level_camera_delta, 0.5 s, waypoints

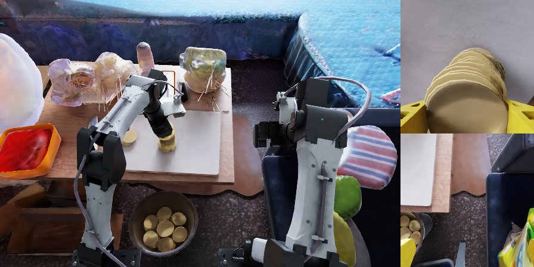R 231 554 361, 1 89 45, 100 -2 1, 94. L -120 745 528, 16 98 11, 43 3 -90, 59. Camera 880, 2 83 56, 100 -3 0

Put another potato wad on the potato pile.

R500500500500500500500 L504516494496500502493
